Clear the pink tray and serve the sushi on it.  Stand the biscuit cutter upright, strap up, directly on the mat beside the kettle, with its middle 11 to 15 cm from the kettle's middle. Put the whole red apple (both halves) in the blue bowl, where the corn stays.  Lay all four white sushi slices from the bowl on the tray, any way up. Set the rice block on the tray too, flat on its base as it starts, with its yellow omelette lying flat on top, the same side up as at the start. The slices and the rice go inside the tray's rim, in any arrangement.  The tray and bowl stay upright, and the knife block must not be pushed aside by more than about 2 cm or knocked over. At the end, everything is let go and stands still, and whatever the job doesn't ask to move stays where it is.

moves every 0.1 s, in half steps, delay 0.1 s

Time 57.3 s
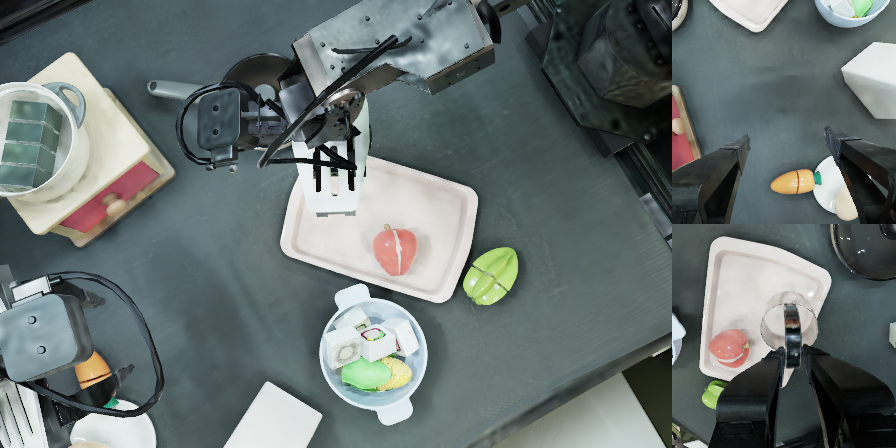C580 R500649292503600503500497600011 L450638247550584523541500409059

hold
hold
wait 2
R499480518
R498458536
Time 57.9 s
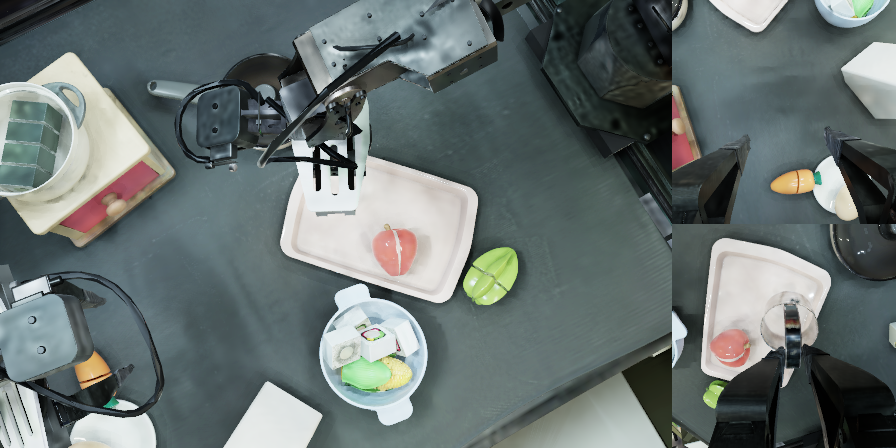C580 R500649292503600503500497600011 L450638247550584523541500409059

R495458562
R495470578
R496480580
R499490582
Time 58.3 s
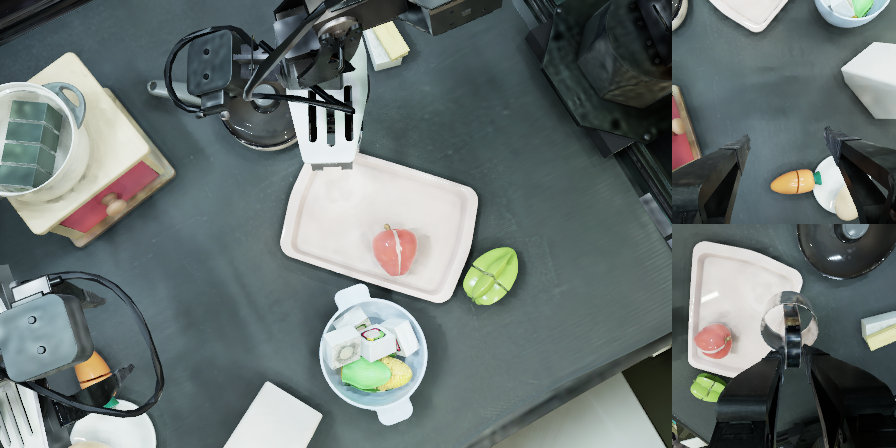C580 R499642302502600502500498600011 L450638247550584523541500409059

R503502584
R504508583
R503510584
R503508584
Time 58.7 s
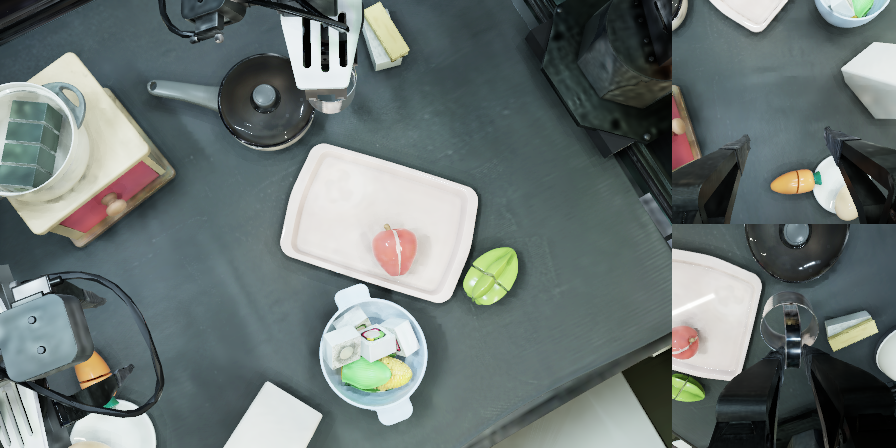C580 R498640316501600502500498600011 L450638247550584523541500409059

R503510584
R503510584
R504512583
R503512580
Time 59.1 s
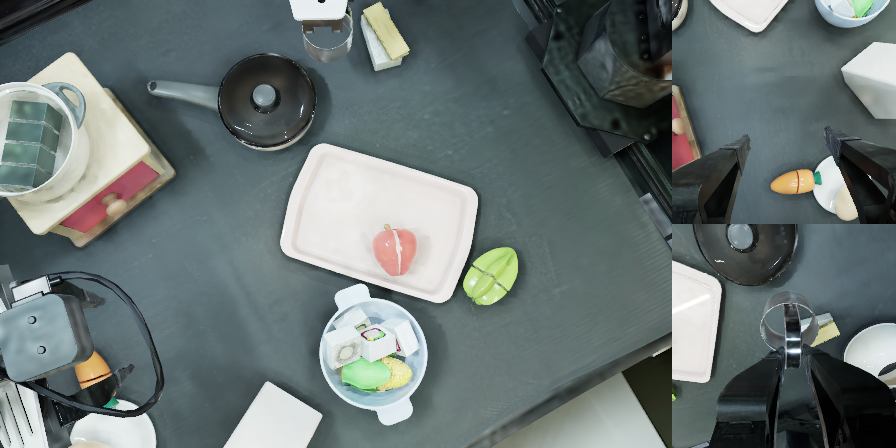C580 R497640331501600502500498600011 L450638247550584523541500409059

R502518582498498495490
R498524581499498493490
R498530581498500492490
R500548573498500492490
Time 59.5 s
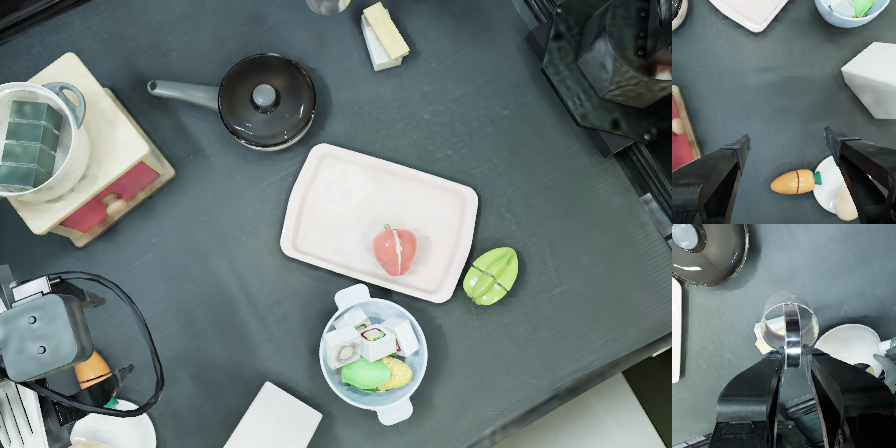C580 R497640346501600502500498600011 L450638247550584523541500409059

R502564565498500492490
R503574559498498492490
R507560536498498492490
R509564524497500494490
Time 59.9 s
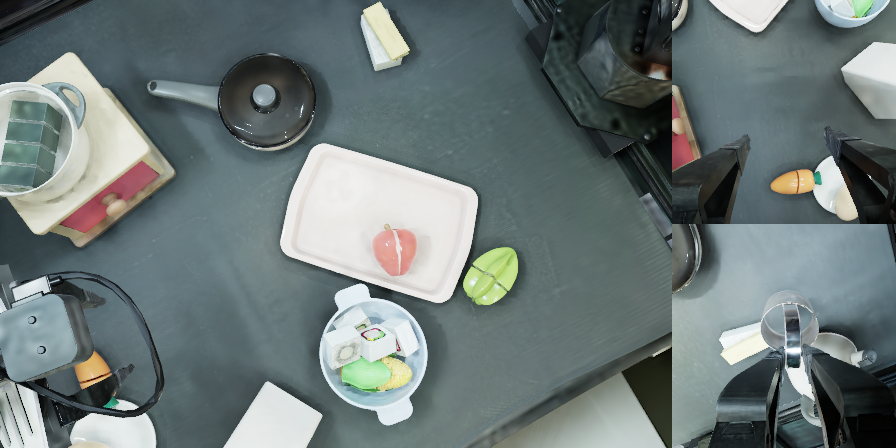C580 R496647358502600502501498600011 L450638247550584523541500409059

R509570517497498494490
R509576512497498494490
R510568510497500494490
R510554506498500492490
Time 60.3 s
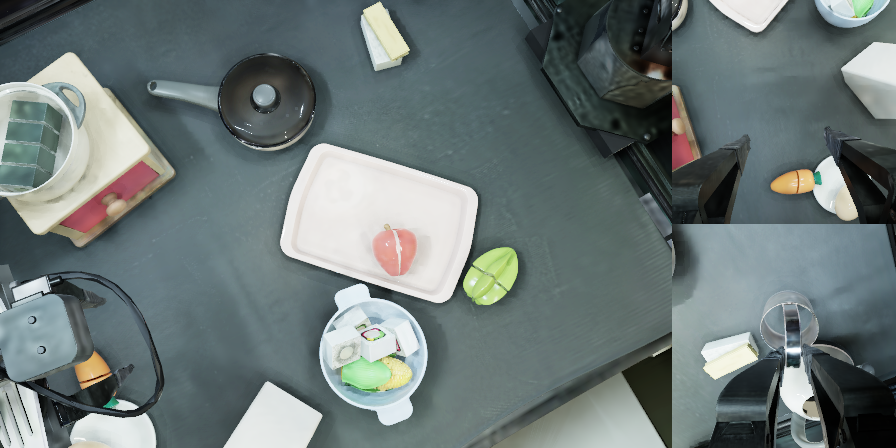C580 R496655361502600502500498600011 L450638247550584523541500409059

R511548501498498492490
R511544497497498494490
R512544495497498494490
R514544496497498494490
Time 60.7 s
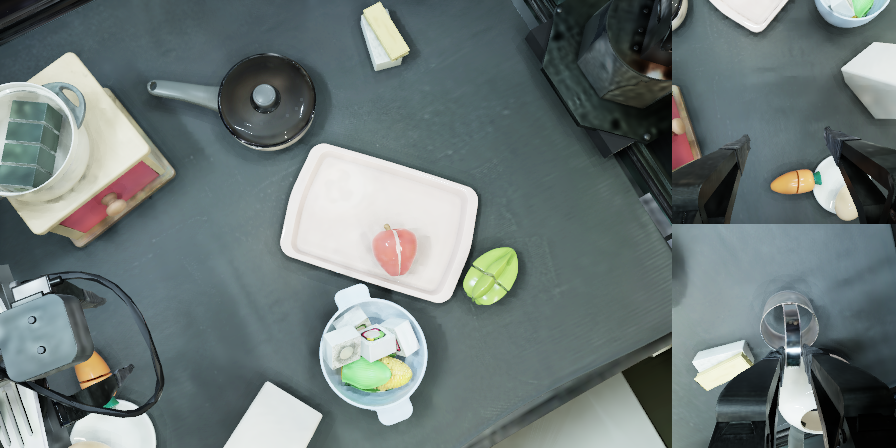C580 R496659362502600502501498600011 L450638247550584523541500409059

R512538495497498494490
R512534495497498494490
R512528495497500494490
R506520497498500495490
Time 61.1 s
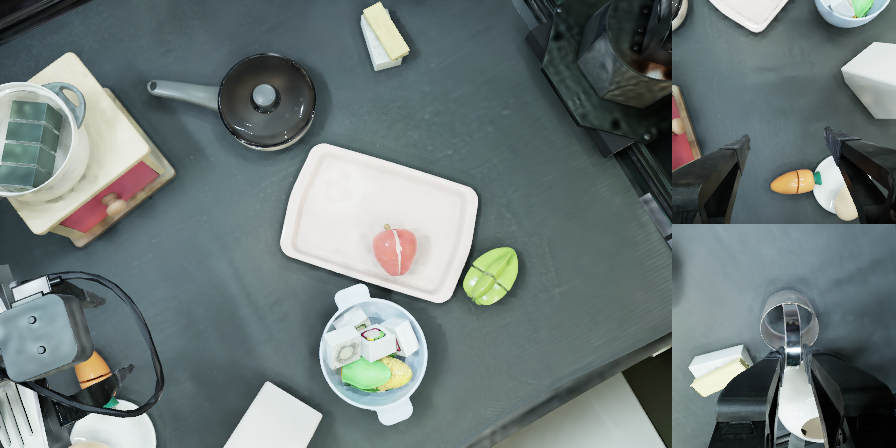C580 R496661362502600502500498600011 L450638247550584523541500409059

R502514501499500497490
R502514501
R503514499
R504516498
R503514499
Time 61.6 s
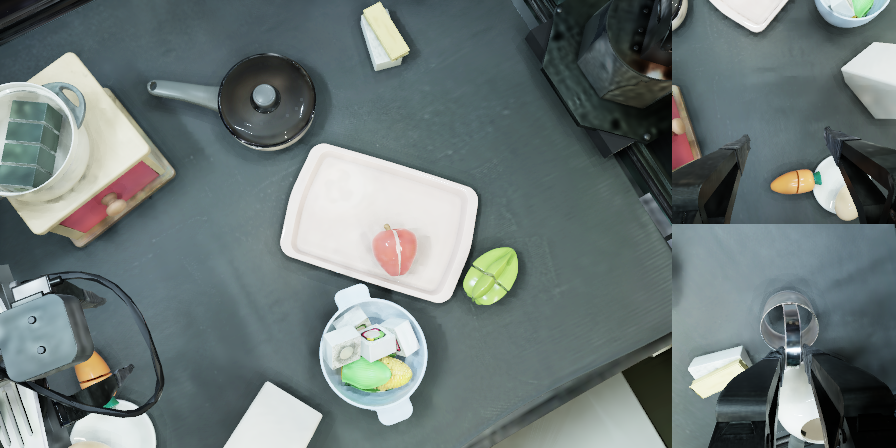C580 R496662362502600503500497600011 L450638247550584523541500409059

R503514499
R503514499
R503514499
R503510499
R504506498
R501504498
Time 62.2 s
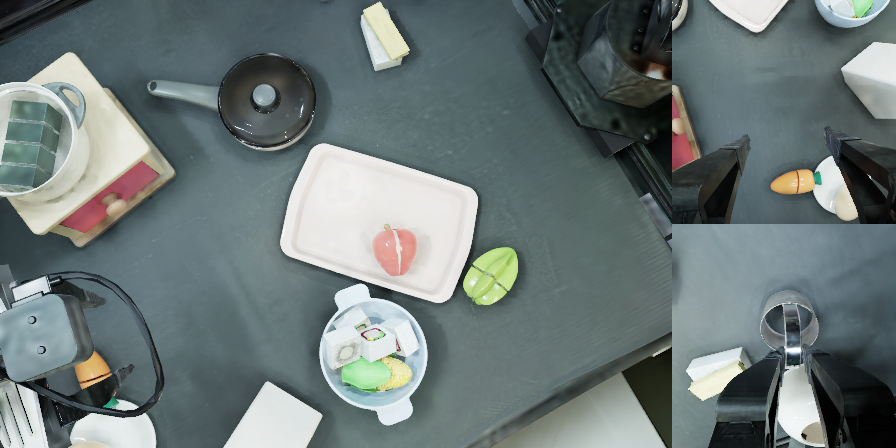C580 R496663362503600502500498600011 L450638247550584523541500409059

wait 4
R503500499500500500519
R501500498500500500519
R503500499500500500516
hold
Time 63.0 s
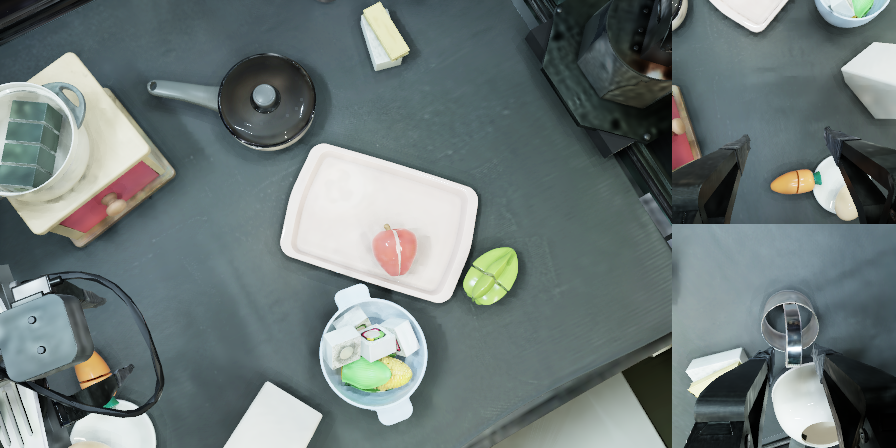C580 R496663362503600502500498600029 L450638247550584523541500409059

hold
hold
hold
R495460502500500504500
R489422503501500507500
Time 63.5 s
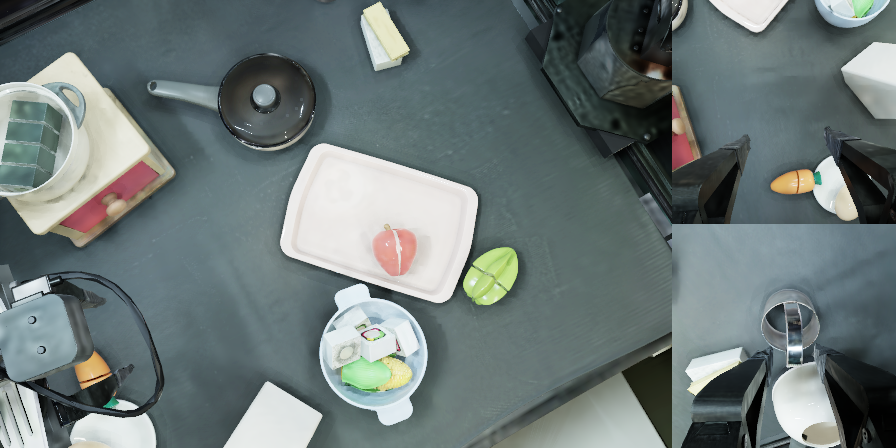C580 R497663362504600502500498600030 L450638247550584523541500409059

R491414483500510509500
R498424467499522511500
R503454442497524510500
R503476421498518508500
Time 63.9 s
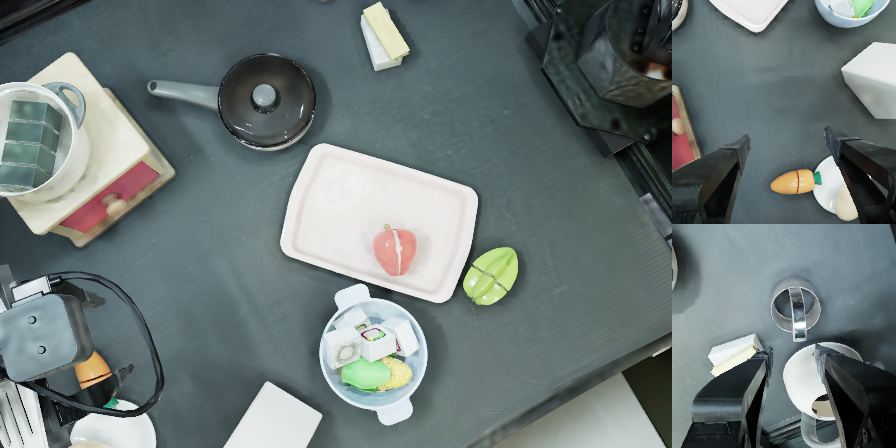C580 R497653359501600500510500600030 L450638247550584523541500409059

R504488408499516506500
R503492430499510506500
R504492433499512506500
R504492429498518508500
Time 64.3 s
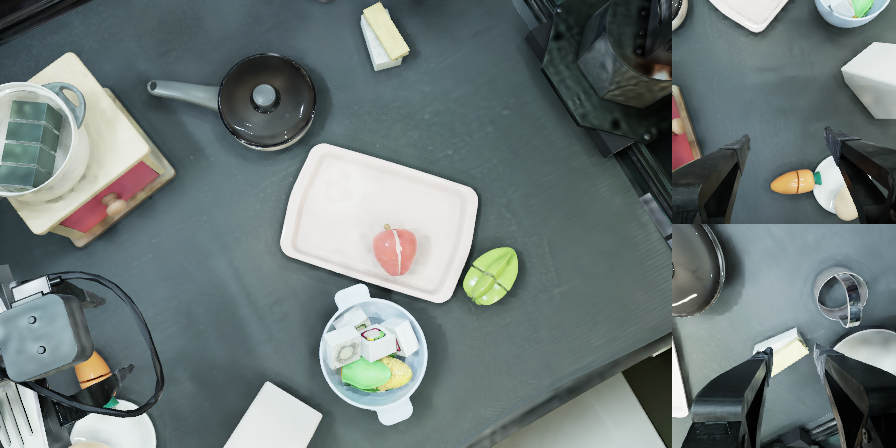C580 R498652347499600499520501598030 L450638247550584523541500409059

R503490414497520510500
R502490432498512508500
R504492433498514508500
R505492430498520508500
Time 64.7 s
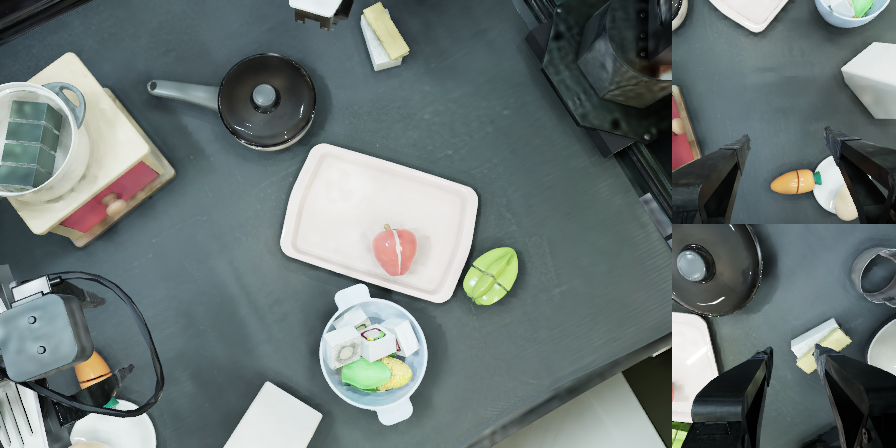C580 R498652335495600498532503595030 L450638247550584523541500409059

R504492415499520511500
R505494434500512509500
R505494434498512508500
R503492430498518508500
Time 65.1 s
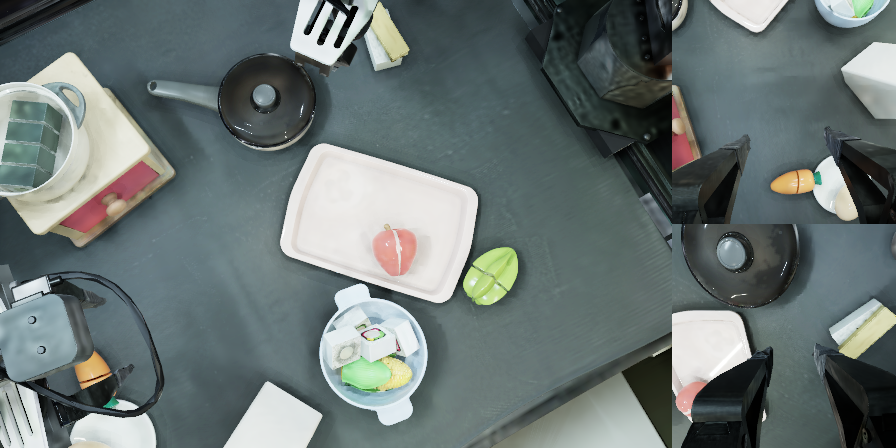C580 R499652323491600498543506590030 L450638247550584523541500409059

R504492415498520508500
R504492433501512507500
R504494436501512507500
R505494431500518509500
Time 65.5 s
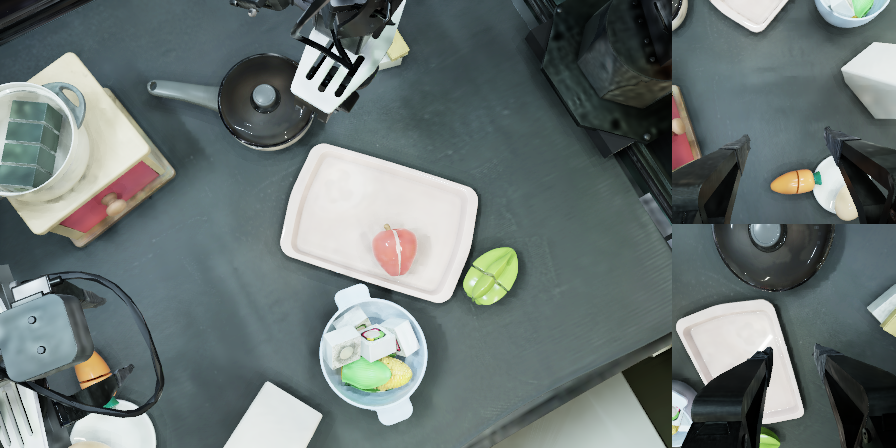C580 R500652311488599498554508584030 L450638247550584523541500409059

R508494417497520510500
R507494435498512508500
R504494436498512508523
R505496431500516509523
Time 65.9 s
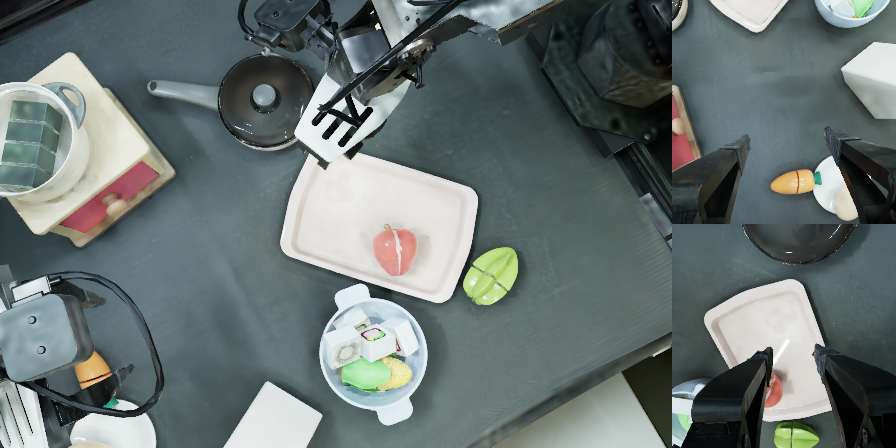C580 R501652299484599498564512576035 L450638247550584523541500409059

R504494415500518509513
R502496432501510507500
R499498433499512506500
R499500428499518506500
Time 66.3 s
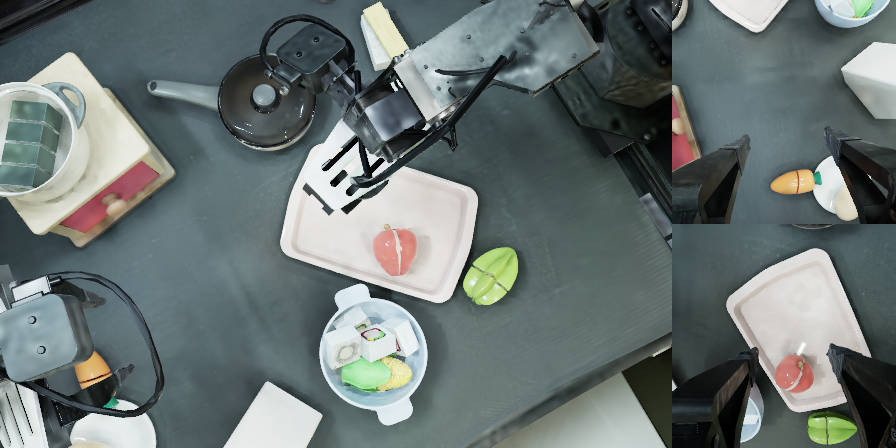C580 R502651288480598499572515568052 L450638247550584523541500409059

R501498413500520509500
R502498432501512507500
R501498434501510507500
R498498427501516507500
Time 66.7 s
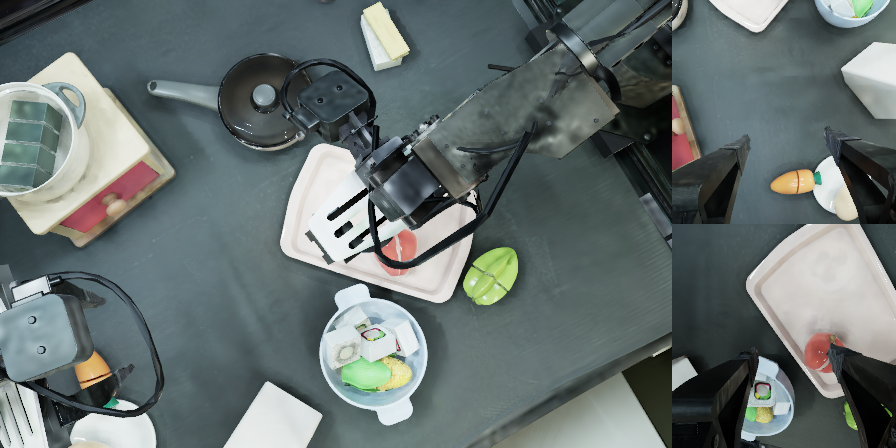C580 R503651275476597501580519557052 L450638247550584523541500409059

R501498413500520509500
R503496430501512507500
R503496435501510507500
R502498436499514506500
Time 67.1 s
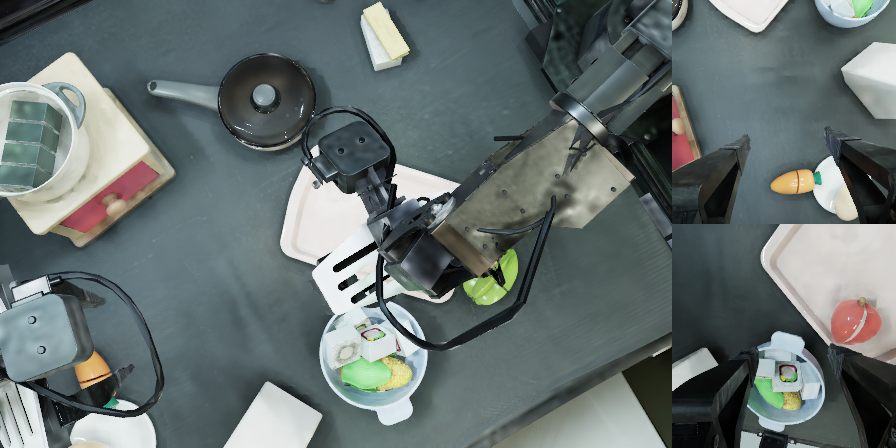C580 R504651265474596503585522548052 L450638247550584523541500409059

R503496435499514506500
R504496440501510507500
R501496454502508505500
R498496462502506505500
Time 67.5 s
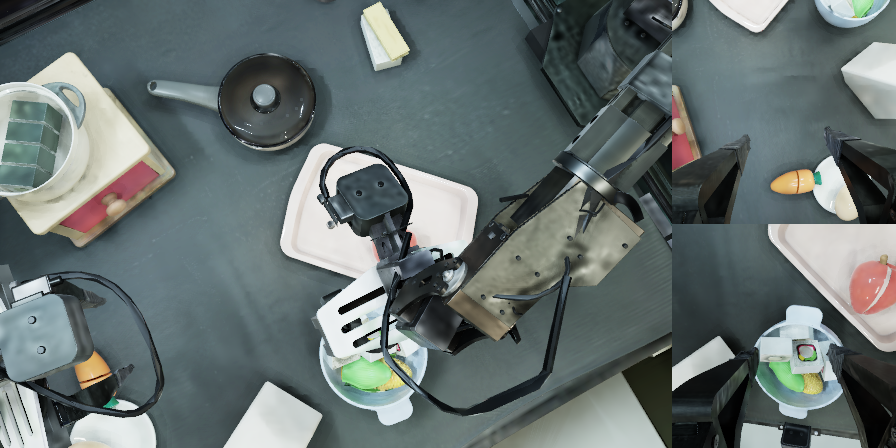C580 R504651256472596504588524540052 L450638247550584523541500409059

R497496469500504504500
R500496472500504504500
R499496474
R500496475501502503500
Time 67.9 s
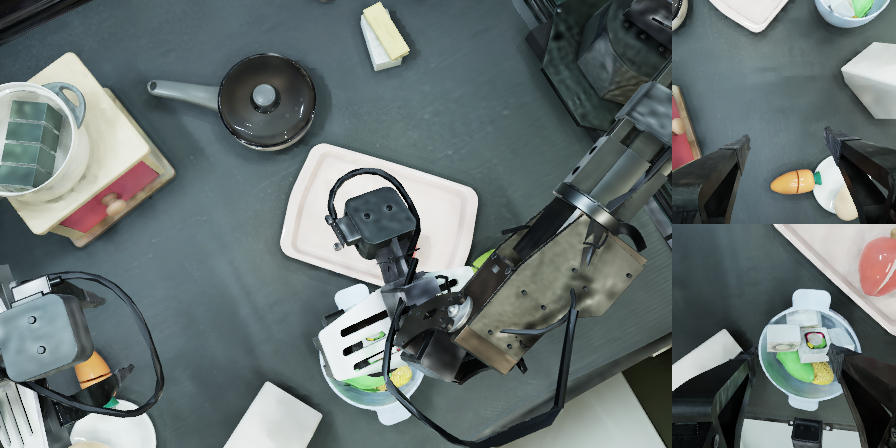C580 R504651251471595505590526536052 L450638247550584523541500409059

R500496475501502503500
R499496477502504504500
R499494481
R501494487
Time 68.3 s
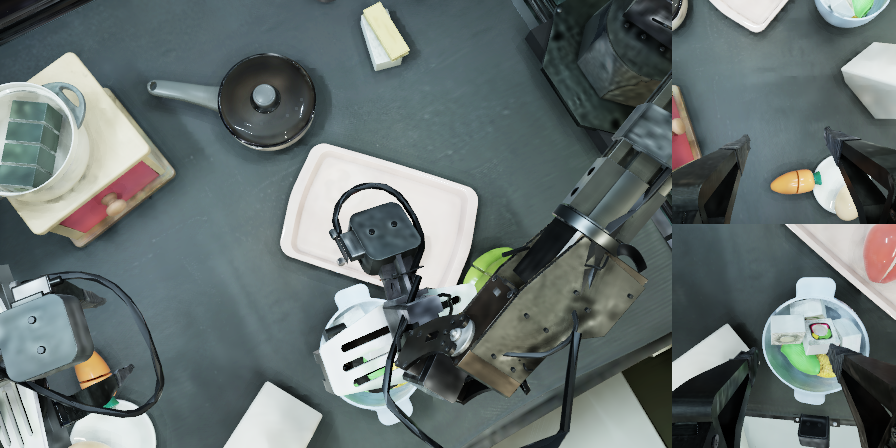C580 R505652248470595506591526533052 L450638247550584523541500409059

R500496491
R498496492
R498496492
R499496493
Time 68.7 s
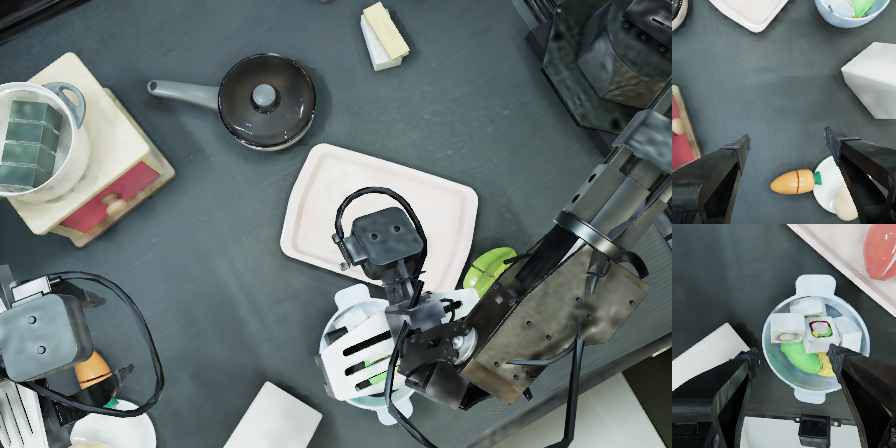C580 R505652248470595507591526533052 L450638247550584523541500409059

R500496496
R500496496
hold
hold
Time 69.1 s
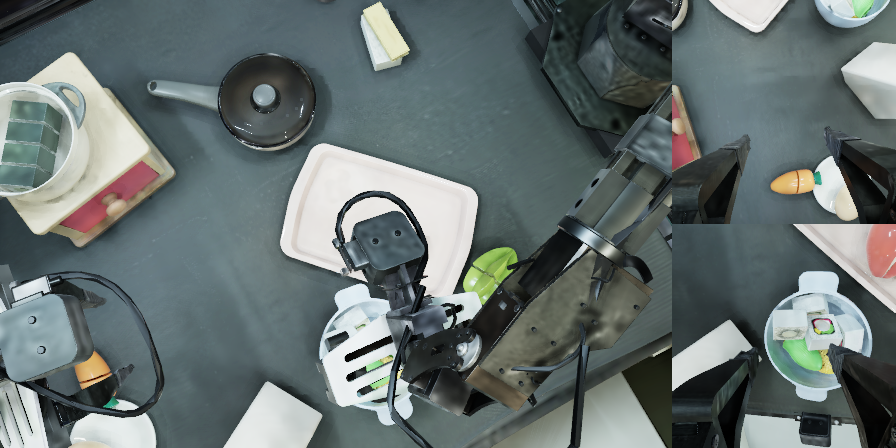C580 R505651247469595507590527534052 L450638247550584523541500409059

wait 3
R497524501497498498500
R494548503495498497500
R492560507496498495500
R489558512498500496500
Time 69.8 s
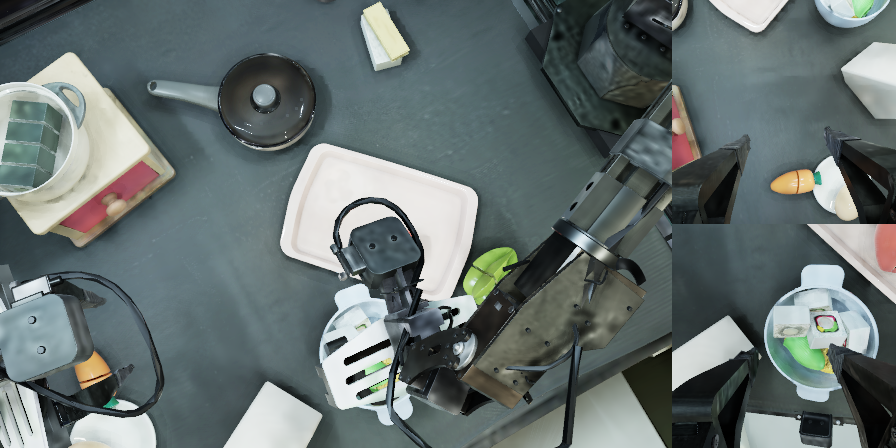C580 R504654245469595504590528535052 L450638247550584523541500409059

R487538511497500498500
R489520507
R493510508
R498508508
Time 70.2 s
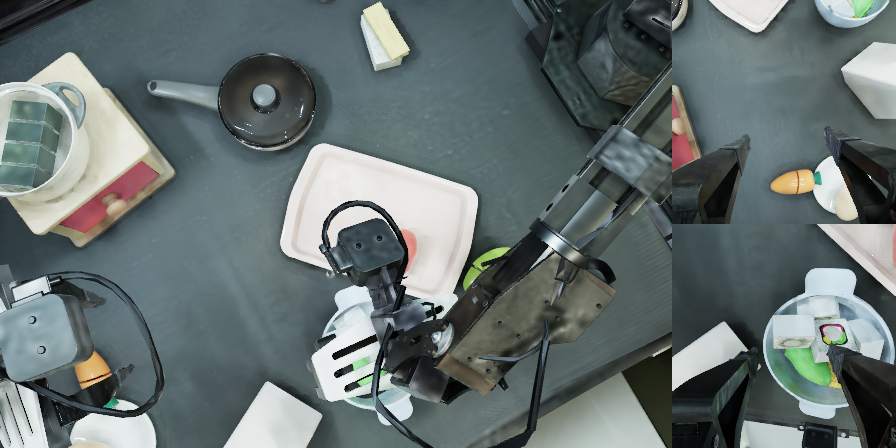C580 R502660245469595501589529534052 L450638247550584523541500409059

R499506506
R498504508
R498504508
R498502508
R498504508
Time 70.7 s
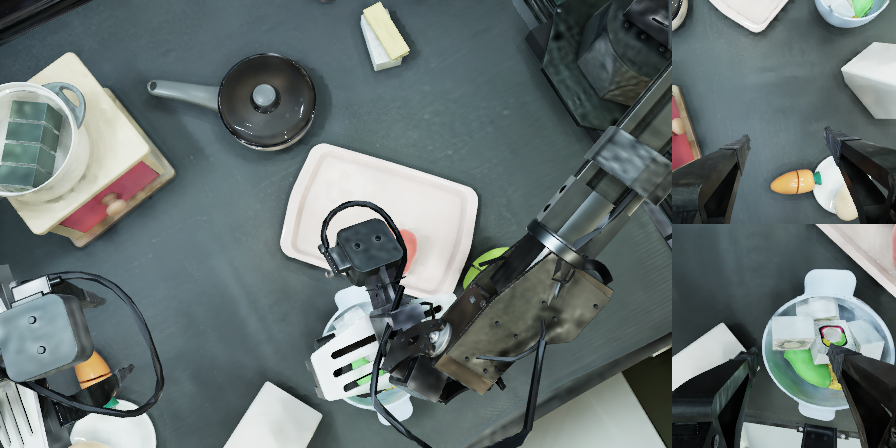C580 R502660246469595501590528534052 L450638247550584523541500409059

R499504506
R501504503
hold
R498518503
R495532504
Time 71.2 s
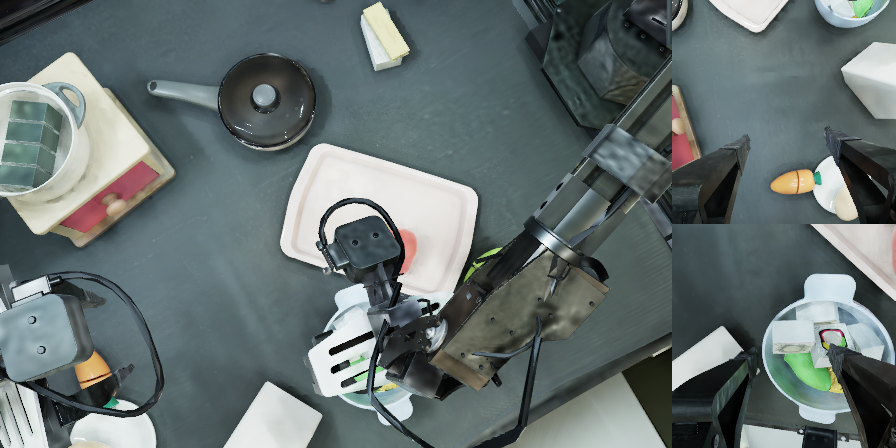C580 R502661246470595502590528534052 L450638247550584523541500409059

R490532501
R488522500
R491510500
R494502499
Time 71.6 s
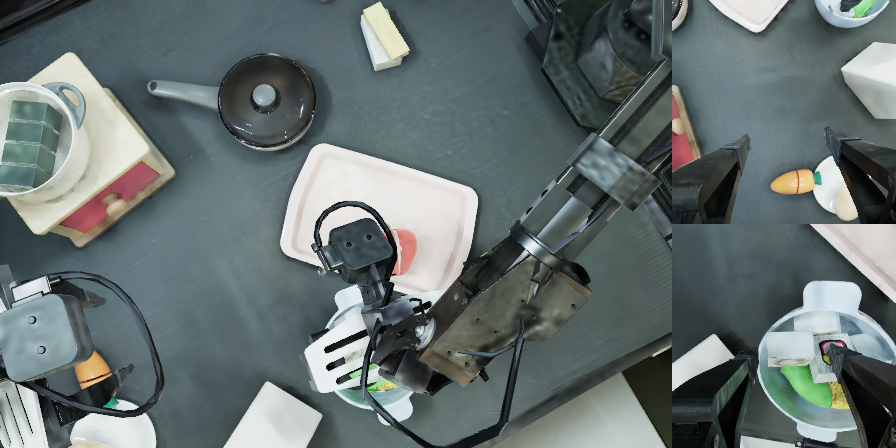C580 R501665247470595502590527535052 L450638247550584523541500409059

R497498498499502502460
R495496497498502503460
R495496497499502502461
R497498498499500502464
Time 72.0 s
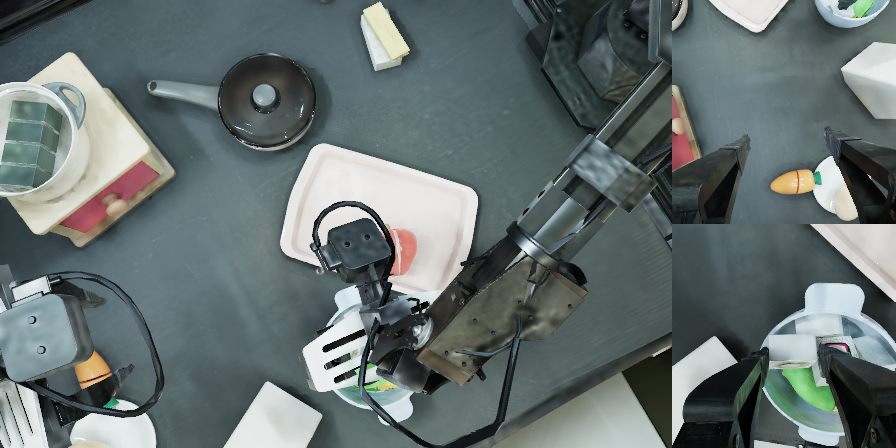C580 R500666247470595502590528534036 L450638247550584523541500409059

R497500501500502500464
R498498499499500502464
R500472496498500503490
R500444491495500504490
